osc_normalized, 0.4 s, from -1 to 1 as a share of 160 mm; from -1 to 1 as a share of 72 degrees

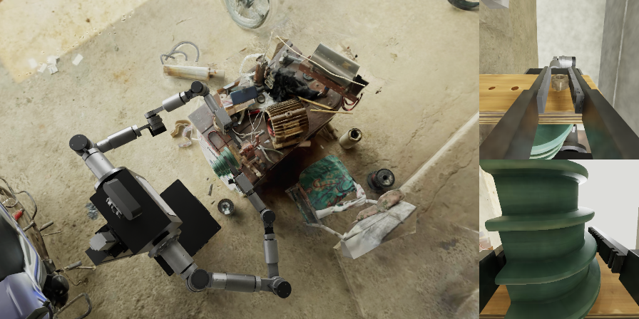R 419 -75 479, 12 99 8, -2 -8 100, 60. L 504 -70 495, -19 -98 -8, -2 -8 100, 18. Camera 260 -331 1746, 16 17 -97, 73 -68 0

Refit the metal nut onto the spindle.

[0.000, 0.000, 0.000, 0.000, 0.000, 0.000, 0.59, -0.006, -0.042, -0.005, 0.000, 0.000, 0.000, 1.00]
